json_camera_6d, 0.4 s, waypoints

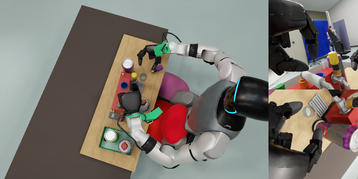R 61 -118 1061, -30 88 38, -94 -35 6, 53, tips 0 54 135, -3 118 128, -42 41 60. L -16 14 929, -28 -33 90, -21 94 28, 19, tips 5 -71 129, 2 -99 124, -42 -41 59. Camera 1110, 0 -26 -97
{"right": {"position": [0.061, -0.118, 1.061], "rotation": [-0.187, 0.339, -0.922, -0.936, -0.345, 0.063], "gripper": 0.053, "thumb": [0.000, 0.054, 0.135], "index": [-0.003, 0.118, 0.128], "middle": [-0.042, 0.041, 0.060]}, "left": {"position": [-0.016, 0.014, 0.929], "rotation": [0.936, 0.109, 0.335, -0.210, 0.936, 0.283], "gripper": 0.019, "thumb": [0.005, -0.071, 0.129], "index": [0.002, -0.099, 0.124], "middle": [-0.042, -0.041, 0.059]}}

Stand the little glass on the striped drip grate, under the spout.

{"right": {"position": [0.059, -0.109, 1.092], "rotation": [-0.207, 0.471, -0.857, -0.956, -0.282, 0.076], "gripper": 0.049, "thumb": [0.000, 0.053, 0.135], "index": [-0.003, 0.119, 0.128], "middle": [-0.042, 0.041, 0.060]}, "left": {"position": [-0.017, 0.014, 0.929], "rotation": [0.933, 0.113, 0.343, -0.215, 0.937, 0.277], "gripper": 0.026, "thumb": [0.005, -0.072, 0.129], "index": [0.002, -0.099, 0.124], "middle": [-0.042, -0.041, 0.059]}}
